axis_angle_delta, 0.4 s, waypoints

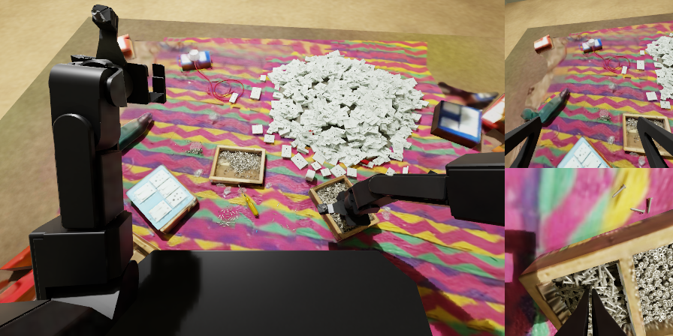R 436 -263 49, -1 0 -100, 100 6 -1, 3. L 604 266 446, 83 9 -55, 1 -99 -15, 99. Base. Camera 219 24 751, 49 1 -87, 0 -100 -1

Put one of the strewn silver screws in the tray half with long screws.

right position: 0.0 -0.1 0.0; rotation: -0.47 0.15 0.87 0.4; gripper: 1.6
left position: 0.0 0.0 0.0; gripper: 9.9
